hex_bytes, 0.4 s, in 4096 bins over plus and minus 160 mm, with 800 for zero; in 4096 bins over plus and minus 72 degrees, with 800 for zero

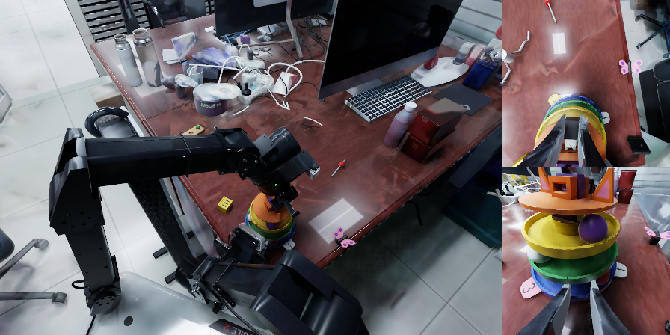R 25 634 301, 56 27 78, 81 0 -59, 25. L 89 539 375, 45 86 22, 41 2 -91, 18. Camera 654, 0 75 66, 100 0 0

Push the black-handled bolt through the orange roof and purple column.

7FE8008038088027FFB9C7A07FA7C57FF7F5804FFF
